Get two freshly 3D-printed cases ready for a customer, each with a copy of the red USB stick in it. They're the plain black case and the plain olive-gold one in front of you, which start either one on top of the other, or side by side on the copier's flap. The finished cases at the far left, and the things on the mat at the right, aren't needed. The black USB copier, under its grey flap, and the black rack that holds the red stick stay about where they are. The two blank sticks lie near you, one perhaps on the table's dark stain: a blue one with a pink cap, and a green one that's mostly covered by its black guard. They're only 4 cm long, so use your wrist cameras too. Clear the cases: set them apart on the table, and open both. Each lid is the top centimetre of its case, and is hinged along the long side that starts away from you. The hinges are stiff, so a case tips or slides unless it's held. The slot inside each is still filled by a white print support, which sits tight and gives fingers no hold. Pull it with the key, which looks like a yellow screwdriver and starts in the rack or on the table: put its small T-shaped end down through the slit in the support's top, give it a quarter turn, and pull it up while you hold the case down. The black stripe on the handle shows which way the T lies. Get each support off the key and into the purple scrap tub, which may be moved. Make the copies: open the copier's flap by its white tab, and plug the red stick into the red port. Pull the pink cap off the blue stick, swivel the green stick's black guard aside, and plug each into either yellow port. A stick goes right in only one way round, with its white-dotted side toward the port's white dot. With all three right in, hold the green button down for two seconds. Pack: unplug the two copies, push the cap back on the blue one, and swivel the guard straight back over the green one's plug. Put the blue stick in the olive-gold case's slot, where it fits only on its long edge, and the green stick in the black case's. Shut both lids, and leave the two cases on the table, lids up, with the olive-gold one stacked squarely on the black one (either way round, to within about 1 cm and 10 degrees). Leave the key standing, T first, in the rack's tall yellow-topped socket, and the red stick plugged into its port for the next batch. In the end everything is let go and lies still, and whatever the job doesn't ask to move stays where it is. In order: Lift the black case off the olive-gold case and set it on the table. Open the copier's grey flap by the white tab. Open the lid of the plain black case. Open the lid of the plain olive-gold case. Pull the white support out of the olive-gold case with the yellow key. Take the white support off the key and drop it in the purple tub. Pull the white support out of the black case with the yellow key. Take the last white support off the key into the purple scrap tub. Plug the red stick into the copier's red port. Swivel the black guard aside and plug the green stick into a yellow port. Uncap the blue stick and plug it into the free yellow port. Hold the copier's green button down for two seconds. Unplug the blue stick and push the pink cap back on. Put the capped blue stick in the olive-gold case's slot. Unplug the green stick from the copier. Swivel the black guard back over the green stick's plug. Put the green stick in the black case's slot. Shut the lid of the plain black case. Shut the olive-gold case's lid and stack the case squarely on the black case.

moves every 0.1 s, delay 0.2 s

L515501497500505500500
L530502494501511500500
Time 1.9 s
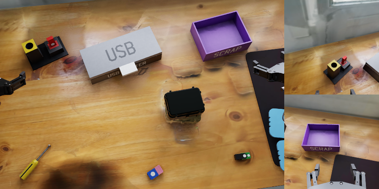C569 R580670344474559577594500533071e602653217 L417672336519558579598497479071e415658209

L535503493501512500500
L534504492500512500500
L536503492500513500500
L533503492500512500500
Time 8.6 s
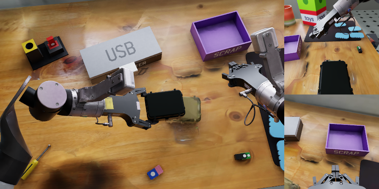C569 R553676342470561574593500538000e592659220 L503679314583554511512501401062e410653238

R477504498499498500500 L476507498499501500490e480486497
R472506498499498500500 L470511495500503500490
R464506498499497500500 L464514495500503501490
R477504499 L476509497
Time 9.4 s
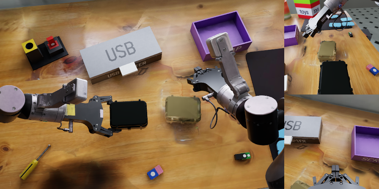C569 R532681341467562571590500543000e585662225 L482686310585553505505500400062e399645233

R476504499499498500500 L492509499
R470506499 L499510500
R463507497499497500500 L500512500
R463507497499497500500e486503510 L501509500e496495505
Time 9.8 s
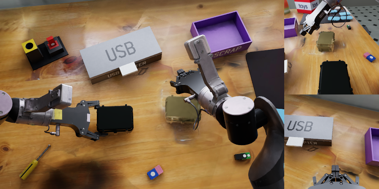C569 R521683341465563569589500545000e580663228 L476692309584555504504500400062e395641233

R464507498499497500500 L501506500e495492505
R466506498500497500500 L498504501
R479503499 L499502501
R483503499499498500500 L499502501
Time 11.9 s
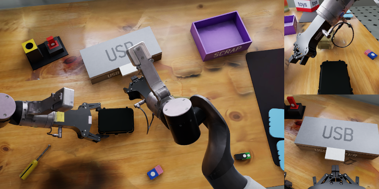C569 R494689340461565565586500551000e569664238 L476695309584554504504500400062e393637235

R490511514501501500500
R493488509
R497466502e499496515
R496453508e497494522
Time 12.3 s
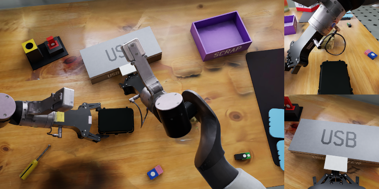C569 R491692344462566565586500551000e566663243 L476695309584554504504500400062e393637235

R495454515
R491457522
R489460527
R487467532e488482539
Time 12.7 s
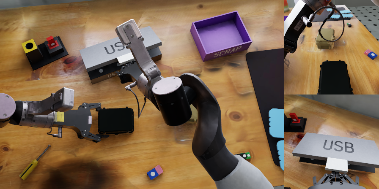C569 R488675348462565565586500551000e563661251 L476695309584554504504500400062e393637235

R486471535e492478542
R488479537
R488487532
R489492525
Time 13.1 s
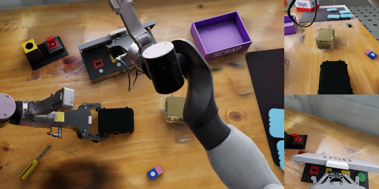C569 R483665362461565566586500550000e558654264 L476695309584554504504500400062e393637235

R493495514e504486518
R495498512e508486517
R498501514
R497501513
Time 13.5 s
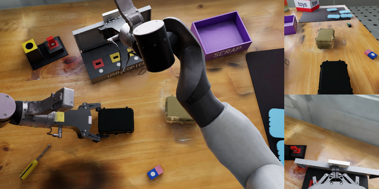C569 R480663369461564566586501551000e557648272 L476695309584554504504500400062e393637235

R496500511
R496500509e507487514
R496500507e509486514
R500500509
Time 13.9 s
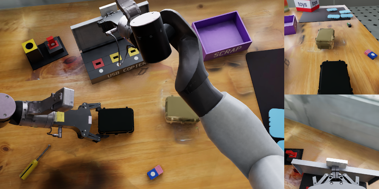C569 R477664373460564565586502551000e558644277 L476695309584554504504500400062e393637235

R499501508
R498501507
R498500504e504492507
Re505494505
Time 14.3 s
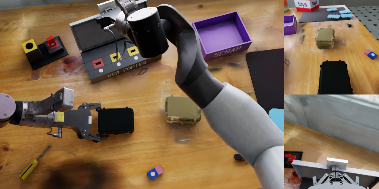C569 R477664376461565566586500550000e559640280 L476695309584554504504500400062e393637235

hold
hold
hold
hold
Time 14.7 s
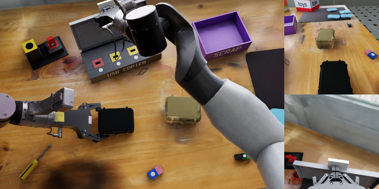C569 R477664376461564566586500551000e560639281 L476695309584554504504500400062e393637235

hold
R507491491
R513482480
R510488470500497501540
R506498465501494502540e531508490
R507505463501493502540e537506490
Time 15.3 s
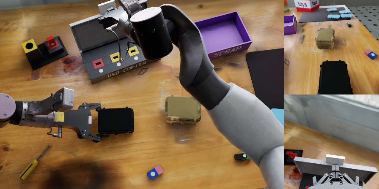C569 R481659370461564566586499551009e565642279 L476695309584554504504500400062e393637235

R509505464501493501526
R506506462500492501514
R506506462501492501506
R507508463501492502500e535499486
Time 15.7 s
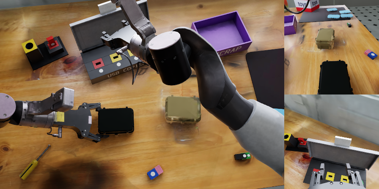C569 R484660356453562563580501560054e578644273 L476695309584554504504500400062e393637235

R508509463501492502500e537495487
R509510463501492501500
R508510463501492501500
R508512464501491501500
